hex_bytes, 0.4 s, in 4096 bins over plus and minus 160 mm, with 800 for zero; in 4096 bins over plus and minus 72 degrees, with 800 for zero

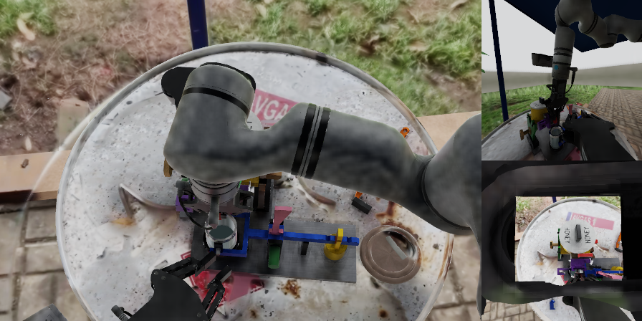R -30 710 344, -2 98 22, 100 4 -8, 9. L -32 671 247, 70 8 71, 71 5 -70, 19. Camera 846, 0 86 51, 100 0 0

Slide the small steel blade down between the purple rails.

7F67FE845811800804FFF800800800800800800B71
